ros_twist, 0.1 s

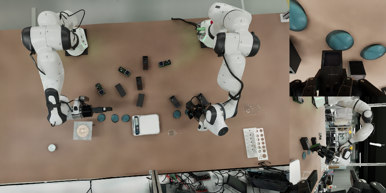R 511 -241 280, -3 100 -1, 0 1 100, 69. L 525 303 70, -48 -31 -82, 53 -85 1, 41. Camera 584 -39 1525, -11 1 -99, 7 100 0

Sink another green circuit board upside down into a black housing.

right_twist: {linear: {x: 0.000, y: -0.005, z: 0.001}, angular: {x: 0.00, y: 0.00, z: 0.00}}
right_gripper: {position: 0.068}
left_twist: {linear: {x: -0.021, y: -0.012, z: -0.021}, angular: {x: 0.23, y: -0.39, z: -0.02}}
left_gripper: {position: 0.001}
